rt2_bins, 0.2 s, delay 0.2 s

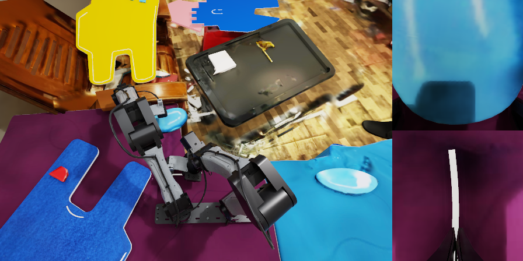R 151 83 14, 0 42 -91, 100 -2 -2, 4. L 390 229 14, 10 -32 -94, -96 -27 -1, 97. Camera -104 29 838, 48 1 -88, -2 -100 -2

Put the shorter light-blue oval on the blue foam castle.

0 128 128 128 128 128 128 255 129 129 127 128 128 130 0
